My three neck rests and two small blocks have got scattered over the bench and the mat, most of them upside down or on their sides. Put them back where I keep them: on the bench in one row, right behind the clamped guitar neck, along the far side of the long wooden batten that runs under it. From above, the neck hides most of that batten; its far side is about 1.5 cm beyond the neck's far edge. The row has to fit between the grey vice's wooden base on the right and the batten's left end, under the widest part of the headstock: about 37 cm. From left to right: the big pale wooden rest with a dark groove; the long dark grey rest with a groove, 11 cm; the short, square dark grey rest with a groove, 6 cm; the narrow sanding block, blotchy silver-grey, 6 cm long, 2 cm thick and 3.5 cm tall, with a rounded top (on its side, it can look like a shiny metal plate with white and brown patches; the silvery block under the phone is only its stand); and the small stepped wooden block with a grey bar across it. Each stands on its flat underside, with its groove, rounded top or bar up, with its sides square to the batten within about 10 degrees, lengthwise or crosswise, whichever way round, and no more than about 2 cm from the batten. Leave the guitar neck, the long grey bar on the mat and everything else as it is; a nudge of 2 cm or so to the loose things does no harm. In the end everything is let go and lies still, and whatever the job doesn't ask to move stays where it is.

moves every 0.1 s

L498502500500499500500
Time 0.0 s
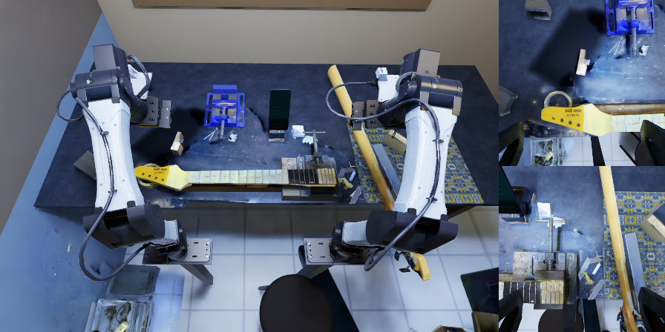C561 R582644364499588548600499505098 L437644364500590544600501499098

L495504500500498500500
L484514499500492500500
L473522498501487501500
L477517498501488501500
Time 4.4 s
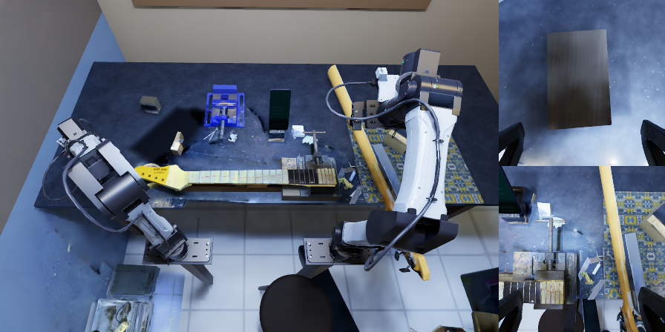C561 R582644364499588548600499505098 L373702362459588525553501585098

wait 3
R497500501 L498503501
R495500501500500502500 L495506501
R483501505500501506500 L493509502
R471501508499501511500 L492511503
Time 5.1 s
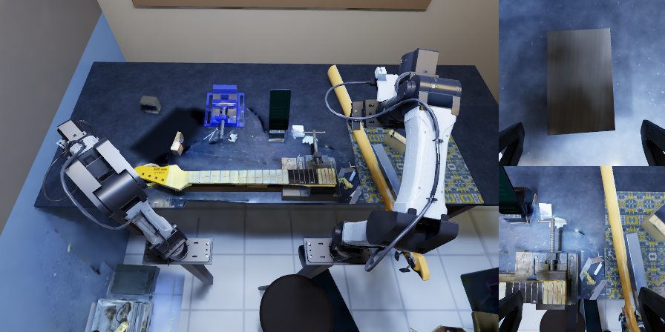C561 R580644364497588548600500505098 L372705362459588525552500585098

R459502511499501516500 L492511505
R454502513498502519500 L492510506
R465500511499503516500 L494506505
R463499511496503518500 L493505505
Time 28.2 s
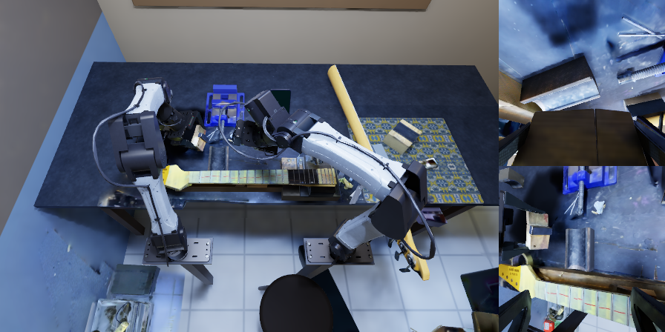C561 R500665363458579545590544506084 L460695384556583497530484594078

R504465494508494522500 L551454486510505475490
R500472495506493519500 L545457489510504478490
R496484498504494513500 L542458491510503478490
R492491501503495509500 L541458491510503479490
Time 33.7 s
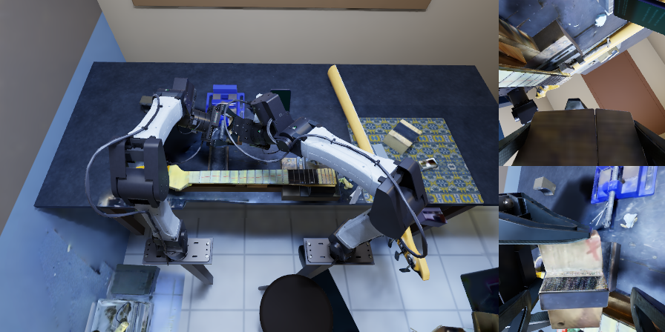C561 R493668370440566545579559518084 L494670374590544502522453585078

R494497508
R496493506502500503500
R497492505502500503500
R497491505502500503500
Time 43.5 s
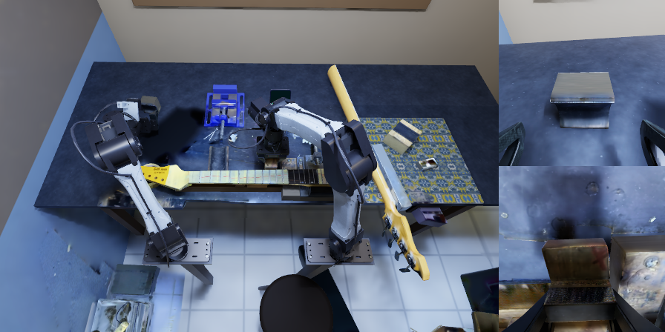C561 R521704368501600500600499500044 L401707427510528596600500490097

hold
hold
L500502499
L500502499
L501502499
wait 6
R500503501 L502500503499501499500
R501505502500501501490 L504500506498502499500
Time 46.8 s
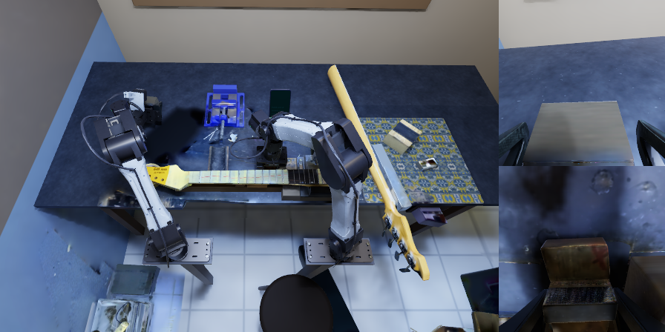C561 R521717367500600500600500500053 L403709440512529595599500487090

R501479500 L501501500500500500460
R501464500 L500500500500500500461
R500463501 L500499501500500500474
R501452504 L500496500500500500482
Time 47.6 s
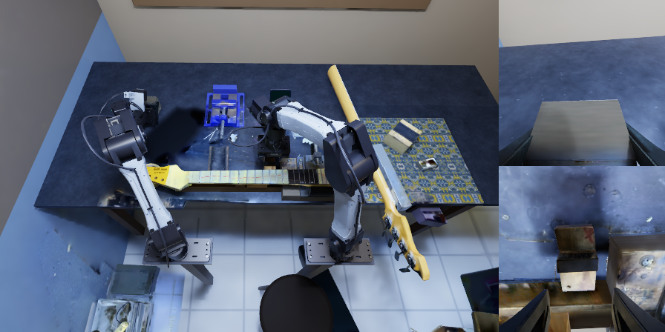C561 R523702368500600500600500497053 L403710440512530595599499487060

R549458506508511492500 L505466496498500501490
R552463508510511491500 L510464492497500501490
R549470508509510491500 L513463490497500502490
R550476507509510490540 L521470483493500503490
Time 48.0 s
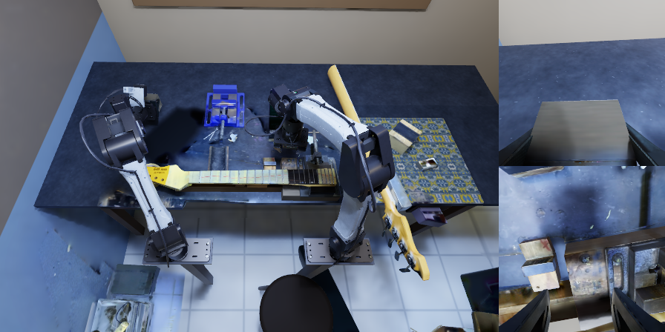C561 R537694372506600506599495485062 L406704438513535593599496488060

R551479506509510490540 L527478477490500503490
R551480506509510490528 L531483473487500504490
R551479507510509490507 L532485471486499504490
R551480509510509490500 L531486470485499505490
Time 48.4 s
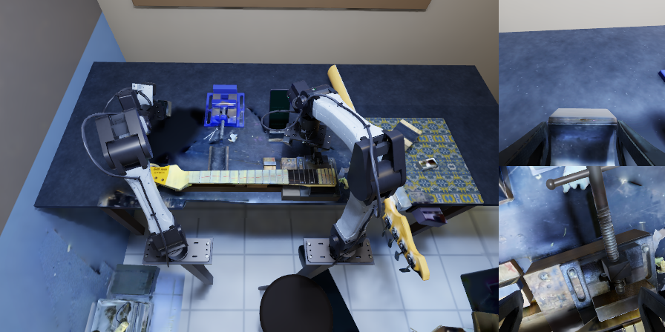C561 R552691374515598510595488472097 L416701432513547587599495488050

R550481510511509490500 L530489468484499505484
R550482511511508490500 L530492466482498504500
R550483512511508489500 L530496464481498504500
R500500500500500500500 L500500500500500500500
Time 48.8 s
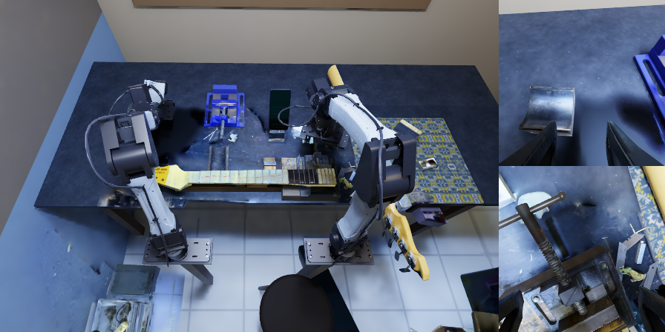C561 R566690377522597513590484460097 L428698426512559580599496488042

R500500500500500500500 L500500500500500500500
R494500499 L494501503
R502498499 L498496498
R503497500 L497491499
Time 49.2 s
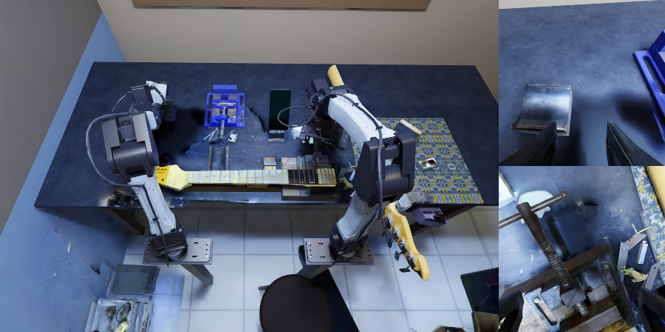C561 R565691377521597512591485462097 L427700427512560579599496488042

R502497500 L497491499
R501497500 L497491499
R506497500501501499500 L496491499501500501540
R509497501502502498500 L495491499500500501540
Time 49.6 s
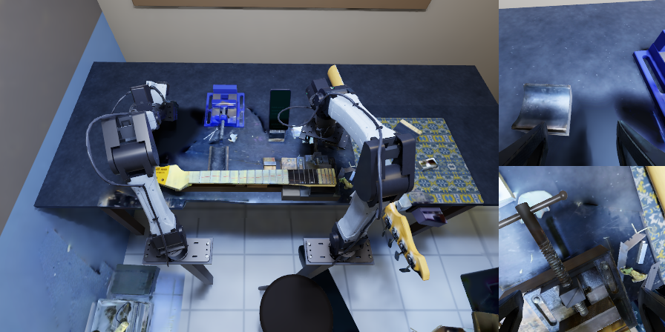C561 R565691377522597512591485461097 L427701427512560579599495488069

R524498505504504496500 L493490500495501502539
R536498508506506494500 L492488502492502503518
R538497509507506493500 L491488502491502503510
R541494512509506491500 L490497498488502503500
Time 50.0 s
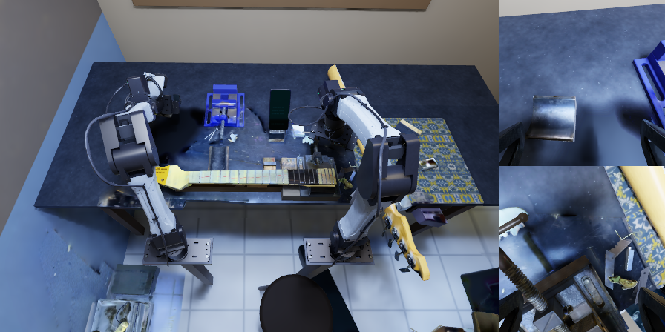C561 R575693378525596511587483453097 L426694429512563577599497487097

R542492514510505490500 L490509493484502503500
R546491515511506489500 L490513492481502503500
R537489513510504491500 L492518491483502502500
R537489513510504490500 L492520489482502502500
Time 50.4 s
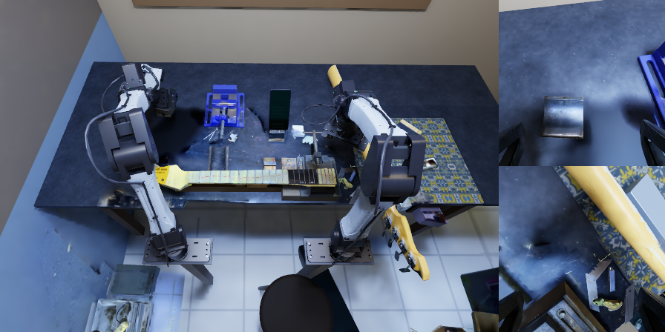C561 R587694380532594514582480446097 L423692430511571570599498486097

R539488514510505490500 L492520489481502502500
R545489515511506489500 L489516492481502502500
R538489513509505490500 L492515491484502502500
R538491512508505489500 L492516488484502502500
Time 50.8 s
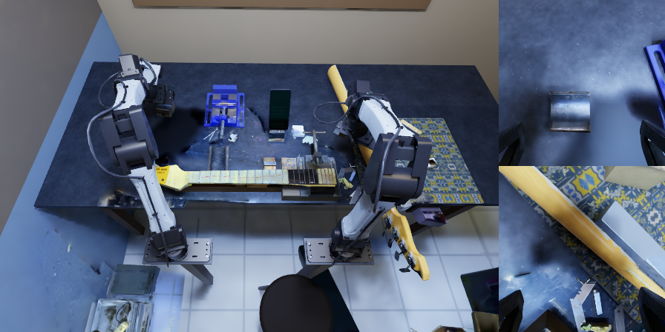C561 R598694383539591517576479438097 L421691431510579561599498485097

R540492514508505489500 L492518487482502501500
R546494515509507489500 L490516490481502502500
R539496512507506490500 L492516490484502501500
R539497512506506490500 L494517486484502501500
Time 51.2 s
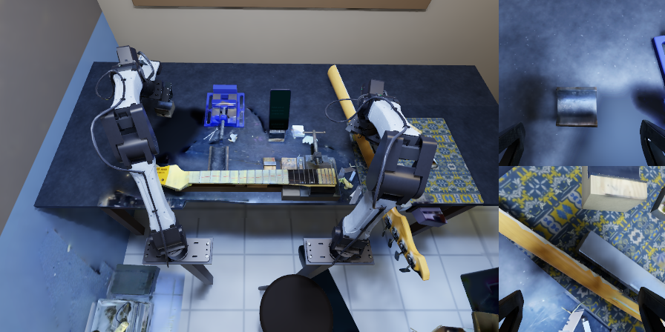C561 R610693385546587520570479431097 L418691432509585552599499484097

R540496513507506489500 L495517485483502501500
R546496515508507489500 L493515489484502501500
R539494513507506490500 L494515489486502501500
R540493514507506489500 L497518487487502500500
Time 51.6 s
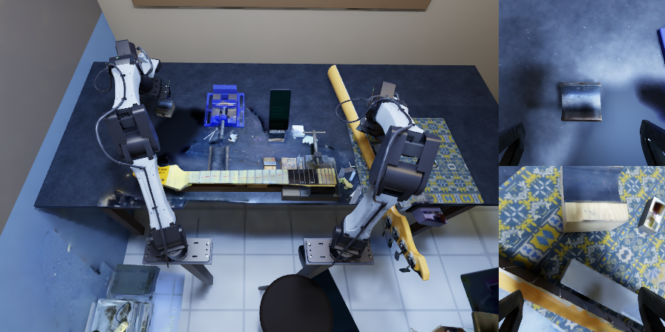C561 R621695387552583519563478426097 L417690432508589545599499483097

R539491516508505489500 L498520487489501500500
R539489518508506489500 L498519491491501500500
R536489516508505490500 L499521500494501501500
R530488516507504491500 L500522508497502502500
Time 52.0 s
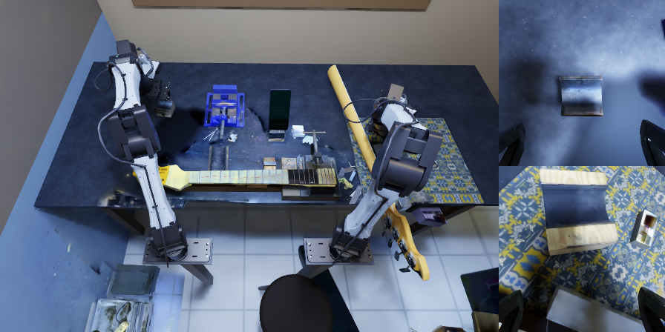C561 R629697389556581519559478422097 L416692431508591541599499483097

R520487514506502492500 L501521507497502501500
R517491513505500494500 L500519504497501501500
R515494512505500495500 L501515503
R515497511504500496500 L502512502
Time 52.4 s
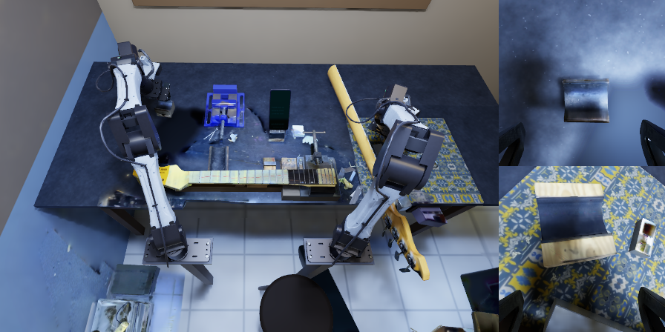C561 R633698390558579520557478421097 L415695433506591541599500484097

R513499510503500496500 L503512503
R511500510503499497500 L503513503498502501500
R509497510503499497500 L504514502
R509497509503499498500 L504514501
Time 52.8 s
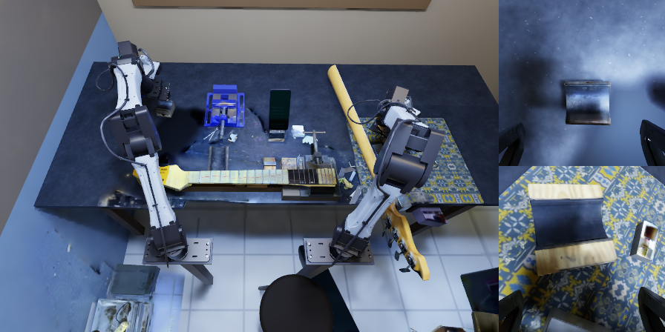C561 R635700391559578520557478421097 L415695434506591541599501484097

R508499509503499498500 L504513501
R507499510503498498500 L503513501
R506497510504498498500 L503513501
R505495509504499498500 L503512500
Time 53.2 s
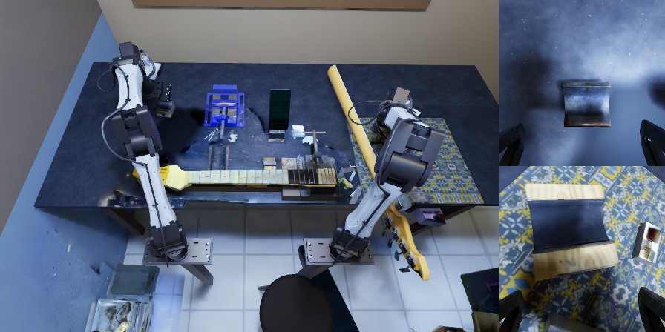C561 R636701391559578520557478421097 L416697434506591540599501483097

R504494508503499498500 L502507499
R504495507503499498500 L501502499
R504495507503499498500
R503495506
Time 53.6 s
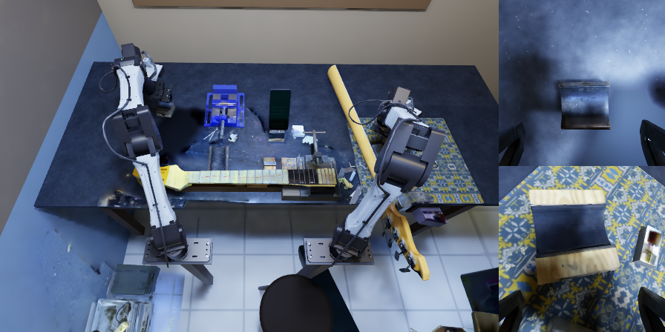C561 R637701392559578522557479421097 L416698434506592539598501482097

R502496504
R501498503
R501498502
hold
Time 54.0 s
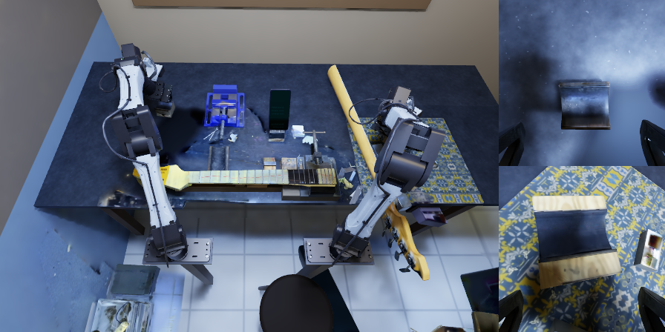C561 R637700393560577523557479421097 L416698434506592539598501482097

hold
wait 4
L500498500
R503502500 L501502502
R505505500499501501500 L503506504500501499500
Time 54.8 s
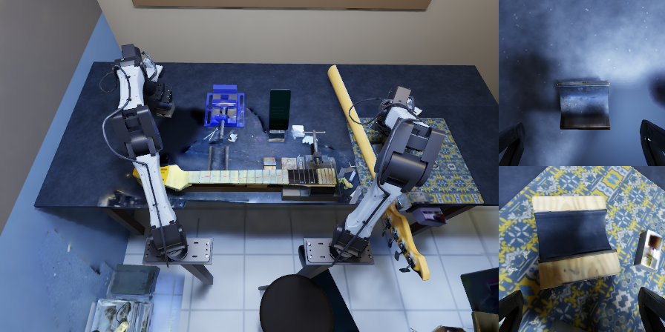C561 R638701393560577523557479421097 L416699434506592539598501482097

R508509500 L504511506
R510511501 L505516508499502498500
R510511500 L505521510
R510510502 L506524511
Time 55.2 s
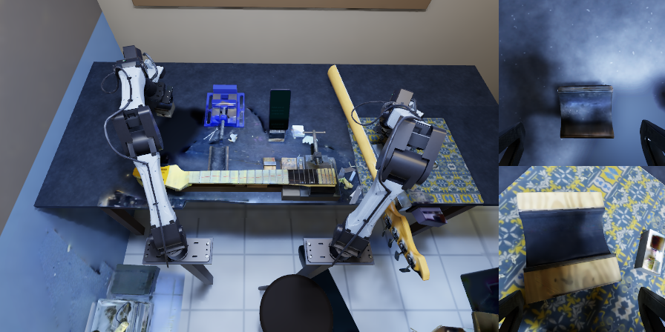C561 R641704392559578521556478420097 L416702436507592538598501482097

R510509503 L507523509
R510510504 L506519511
R509510506504496502500 L506517513
R508510507506494505500 L505517514
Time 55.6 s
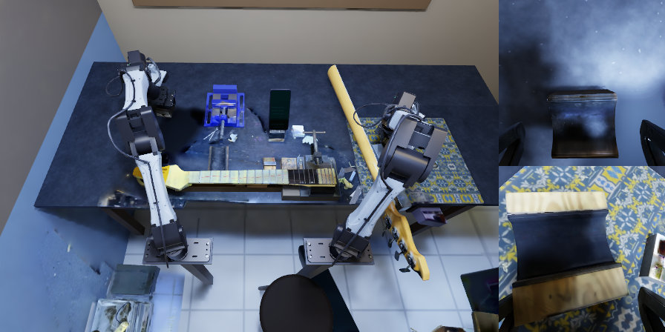C561 R643707393558578522557479421097 L417708437507593537598500481097

R506510508509491507500 L505518513
R502512509510489509500 L505519512
R499514508511489505500 L505517511
R497514508512490501500 L505515510
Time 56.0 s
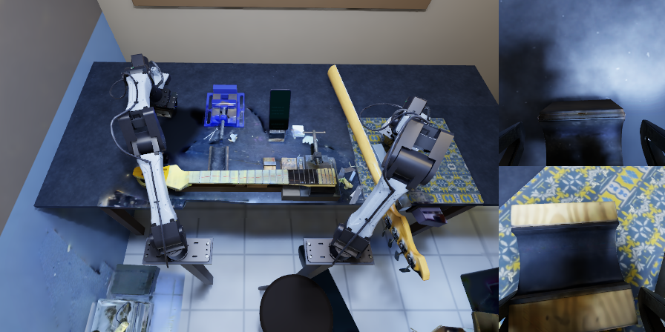C561 R646710395551579535564492424097 L417713439508593537598500480097

R495510507512492497500 L504510509
R496502508513493495500 L504506506
R499494509511495495500 L503504506
R501490508509496496500 L503503505
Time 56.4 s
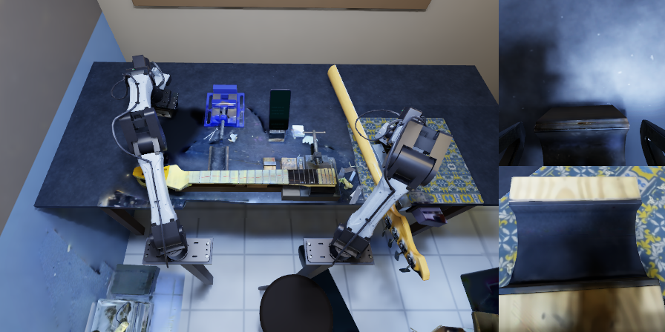C561 R645714396550575543568497427097 L417714440507592538598500480097

R501487507507498497500 L503503504
R500490503505498498500 L504504504
R498493500503499499470 L504505503500500499482
R498494499502499499470 L503504502500500499482
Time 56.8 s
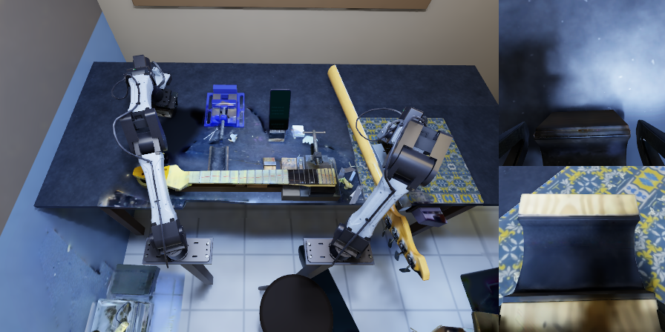C561 R646713397550573546569498428086 L418715441508592538598500480085

R498494499502499499483 L502502500500499499489
R498494500502500499483
R499494501502500500482
R500494502
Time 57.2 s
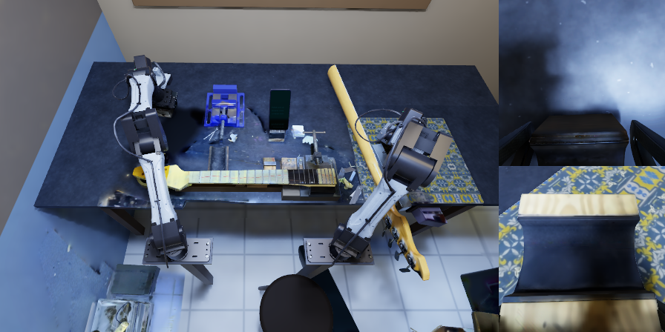C561 R645713396550573547570498429086 L418715442508592539598500481080

R501491502 L500500498499500500461
R501487502 L500499498499500500461
R502473502 L500495497500500500479
R502459503 L499493496500500500482
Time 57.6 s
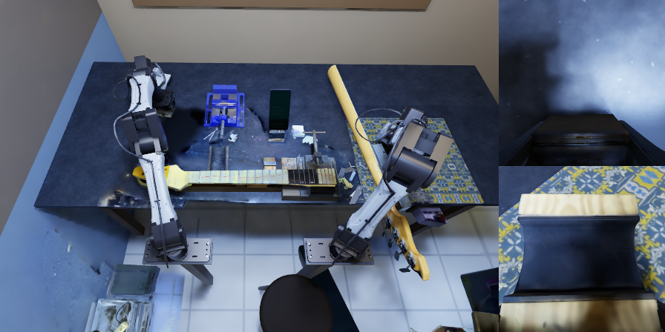C561 R644712396549574547570498429086 L418716442508592538598499481060

R504461504 L499493496499500500482
R502451507503500497490 L499481491499500500482
R499447506503499496490 L498470486
R484453502504496494490 L502465480
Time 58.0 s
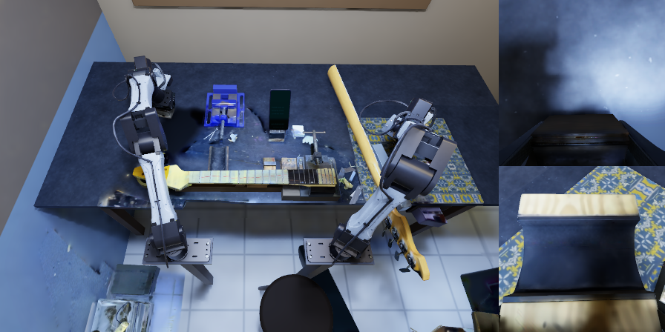C561 R644699395549572548570499429086 L419715439509593536598498481060

R473459500506493491490 L506460478
R470471501505492491490 L507459484
R466483500505490489490 L513461487505499502490
R468487501506490487490 L521468485505498502490
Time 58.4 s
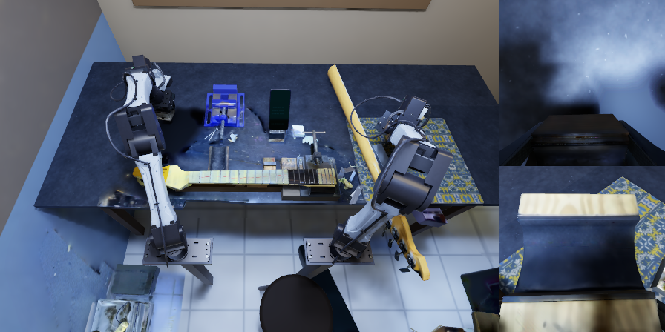C561 R632691393548567556577498436086 L422710431510594533598496481060

R466485500508489486490 L528474481504498502490
R465478504510489484490 L531473483505497503490
R467472507512489483490 L529471484506496503490
R467471507513490483490 L527471483506495503490
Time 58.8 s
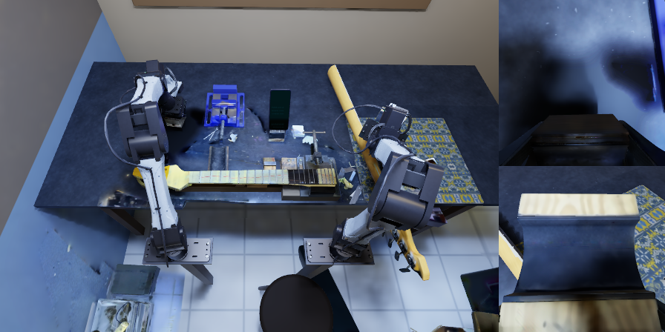C561 R618691390545560566585493448086 L434708422510595530598495482060

R481476507511494487490 L516473492506496503490
R481477506510494487490 L516475491506496504490
R478477505511494486490 L518477487505495504490
R467477502511492485490 L525479477503495503490
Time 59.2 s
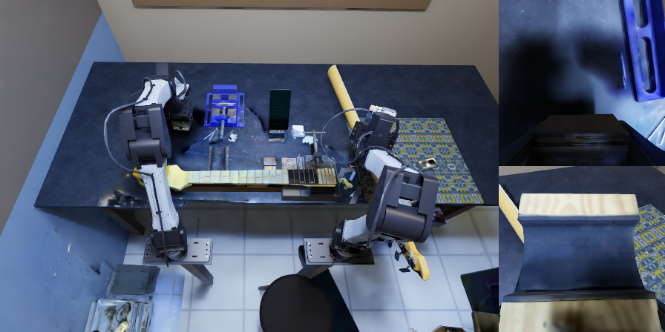C561 R608688389544551574589487456086 L442706416508595530599496484060

R476478505510494488490 L519478487505496503490
R478476505511494488490 L519476489506496503490
R477475504512494488490 L519478486505495503490
R468477500512493487490 L523480478503495503490
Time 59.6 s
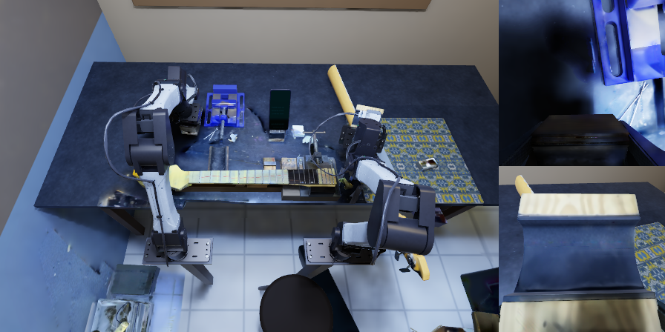C561 R598686388539543581592482465086 L451704410507595530599497486060

R475478503510494489490 L518480485504496502490
R477477504511495489490 L519480486504496502490
R476476503512495489490 L519481484504495502490
R467477500512493487490 L524482477503494503490
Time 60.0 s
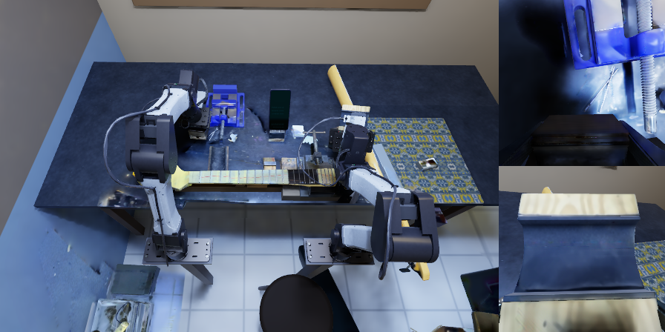C561 R589684387535536586593476472086 L458702404507595529599496487060

R475478502511495490490 L518483484503496503490
R477476502512495490490 L519481485504495502490
R475475501512495490490 L518483482503494502490
R467475498513493489490 L522484474502494503490
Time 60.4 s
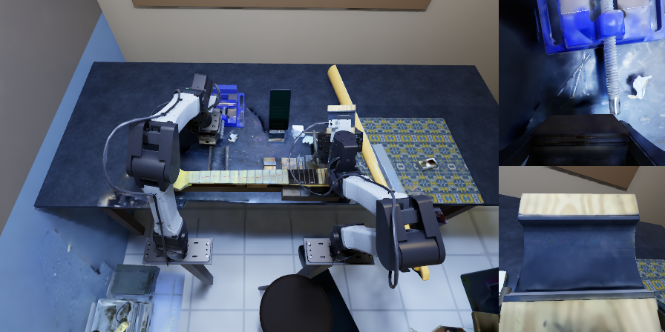C561 R577681386527527592593467483086 L469700397506596529599497489060

R474478500511495492490 L517484482502495503490
R476477500512496492490 L518484481502495502490
R474476500512496491490 L517486479502494502490
R465476498513493490490 L521486473501493503490
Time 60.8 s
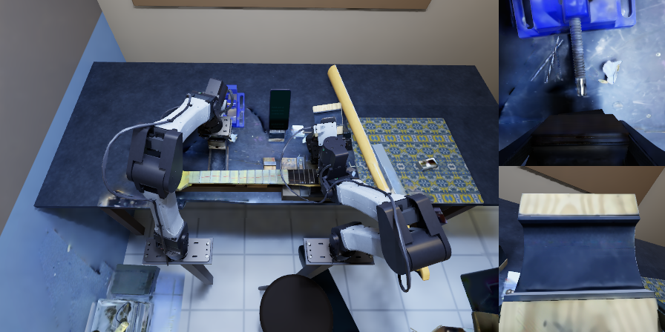C561 R566678384518519596591460490086 L478699390506596528600497491060

R474480500510495493490 L515486479501495503490
R479483500510497493490 L516485480502495503490
R479484500509497493490 L515487478501493503490
R471486498509495492490 L520486473501493503490
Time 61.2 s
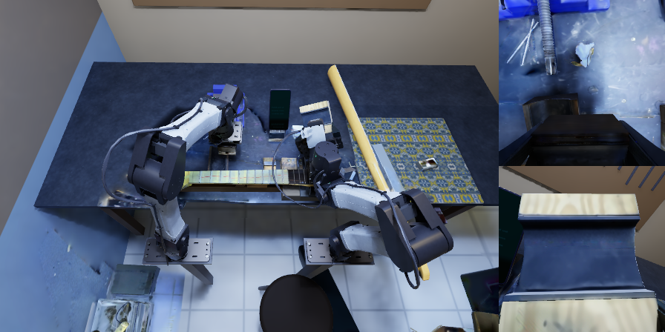C561 R557675383511512599589454496086 L487697384505596527600497493060

R475486499508496494490 L525485470501494503490
R485487501508499496490 L521486473501494503490
R494488502507501498490 L512487479501493503490
R498490502505502499490 L504491488502493503490
